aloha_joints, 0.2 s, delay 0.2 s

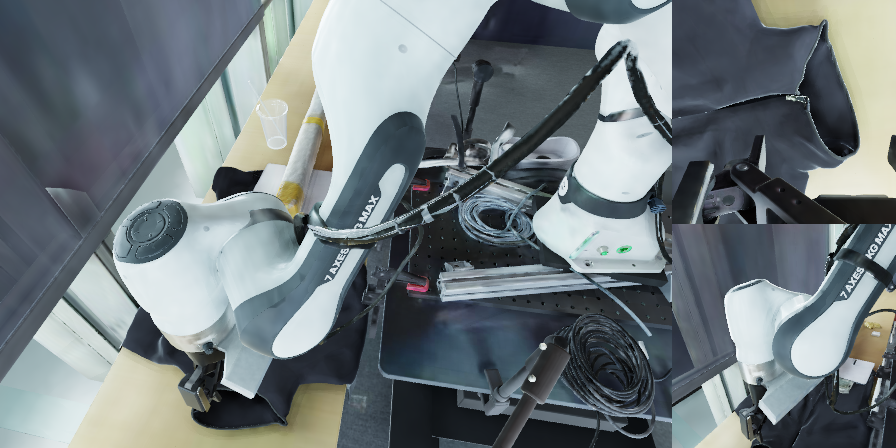R joints 29 44 5 -99 -7 142 47, 545 373 167, -1 0 -100, 14 99 0, 88. Camera 338 563 787, 13 -63 -76, -98 -21 0
[0.510, 0.763, 0.093, -1.733, -0.129, 2.486, 0.818, 1.00]

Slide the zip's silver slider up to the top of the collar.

done
